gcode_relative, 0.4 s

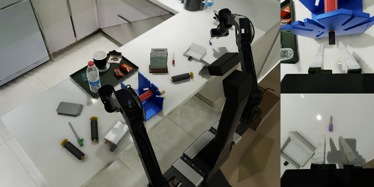R 466 -688 75, 43 -27 -86, -59 -81 -4, 30. L 419 123 103, 20 -66 -72, -95 6 -31, 33. Camera -235 649 1148, 48 -45 -75, -69 -73 0

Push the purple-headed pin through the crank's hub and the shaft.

T1 G91 G1 X-0.2 Y-2.2 Z-13.2 A-0.9 B0.4 C-2.4 S29.7
T2 G91 G1 X0.0 Y0.0 Z0.0 A0.0 B0.0 C0.0 S34.4
